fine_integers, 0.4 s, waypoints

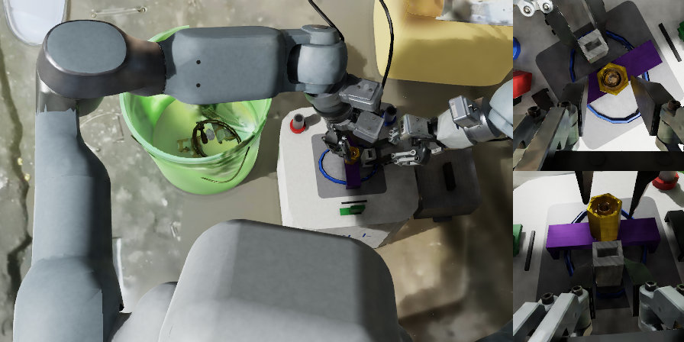R 455 -138 272, -19 74 -65, 97 24 -1, 22. L 450 -99 309, -9 -33 -94, -96 26 0, 37. Camera -5 9 1450, 32 5 -95, 16 -99 0
45538,-13774,27206,-14649,-18661,-6666,2206,45015,-9874,30863,17291,-22686,3055,3665

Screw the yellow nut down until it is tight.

45539,-13776,27200,-14636,-18661,-6646,0,44594,-10053,31021,22307,-18411,4021,3742
